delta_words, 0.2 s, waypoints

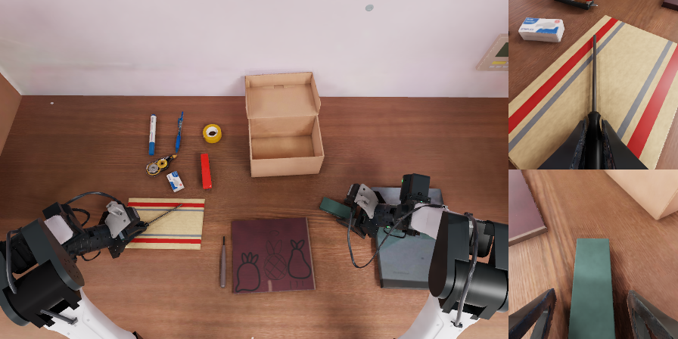R 221 903 345, -71 61 35, 43 0 90, 62. L -311 904 306, 66 61 43, 55 0 -83, 13. Camera 921, -2 89 46, 100 2 0

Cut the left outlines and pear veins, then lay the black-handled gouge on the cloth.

R left 2 down 6 near 6 tipnear 1 tipright 1 close 44 L right 4 down 1 near 2 tipright 1 open 23
